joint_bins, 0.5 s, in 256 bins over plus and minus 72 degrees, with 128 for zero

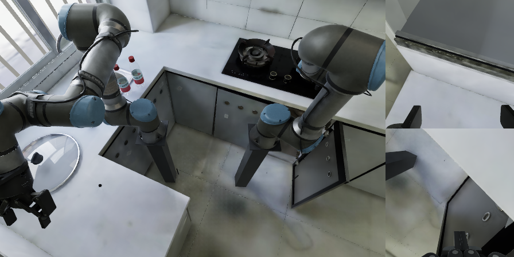R joints -128 -89 -139 -52 80 -62, 140 -635 765, -21 -4 -98, 42 -90 -5, 0. L joints 90 -77 -100 -59 91 0, -530 435 1175, -57 0 -82, 0 100 0, 87. Camera -563 1 1723, 52 7 -85, 7 -100 -4

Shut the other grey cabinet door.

89 102 159 121 142 57 0 128 128 128 128 128 128 254
